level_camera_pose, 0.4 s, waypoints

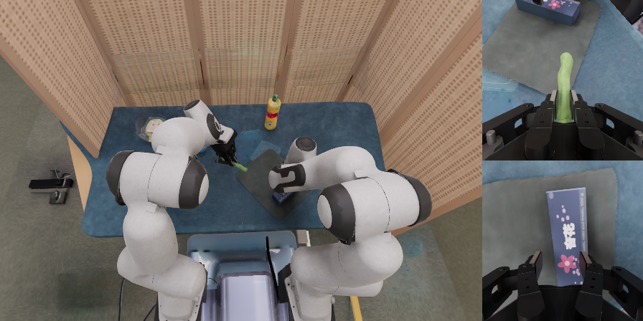R 230 1099 499, -2 100 1, 58 2 -82, 46. L -14 1048 575, 45 86 -23, -46 0 -89, 15. Camera 1176, 2 87 48, 100 -2 0
R558775375498600501558502418046 L496762394545586477454500411015

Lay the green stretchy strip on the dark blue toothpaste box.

R537761377486599504499504400046 L496762394545586478455501411000
